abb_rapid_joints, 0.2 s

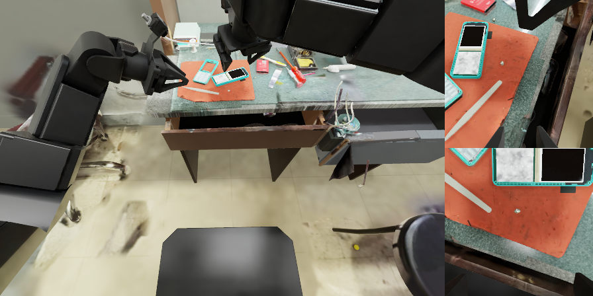R joints -78 17 83 -89 -76 -48 79, 631 -22 133, 24 11 -96, 39 -92 0, 71. L joints 33 -28 -20 92 62 -41 -68, 583 116 128, 32 -76 -57, -92 -39 0, 22. Torso joints 116. Base. Camera 216 22 429, 49 0 -87, -2 -100 0
T_ROB_R: MoveAbsJ [-77.9,17.2,83.3,-88.7,-75.5,-47.6,78.5], vmax, fine, tool0;
T_ROB_R: g_MoveTo 70.5;
T_ROB_L: MoveAbsJ [33.4,-28.4,-20.0,92.3,61.6,-41.1,-68.1], vmax, fine, tool0;
T_ROB_L: g_MoveTo 21.7;
Set_torso [115.9];
Set_base [0.0,0.0,0.0];

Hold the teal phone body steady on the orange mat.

T_ROB_L: g_MoveTo 21.2;
Set_base [10.1,0.9,0.0];
